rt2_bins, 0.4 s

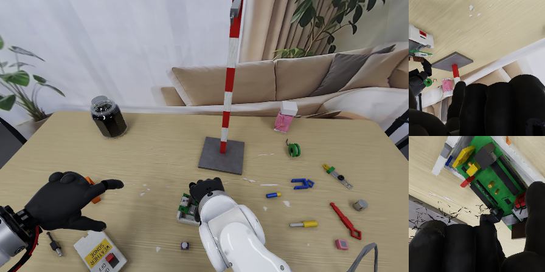R 385 -4 69, -6 37 -93, -99 8 10, 55, tips -5 -110 211, 10 -176 203, -4 -128 129, 4 -129 100, 23 -132 101. L 342 232 195, 9 -41 -91, 95 -24 21, 70, tips -43 113 201, -25 202 197, -21 139 96, -6 135 87, 10 128 81. Camera 161 -12 621, 68 1 -74, 0 -100 -1

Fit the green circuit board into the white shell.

0 128 127 127 124 115 128 227 128 128 128 128 128 128 128 128 128 128 128 128 128 128 128 128 128 128 128 128 128 57 128 128 128 128 128 128 128 128 128 128 128 128 128 128 128
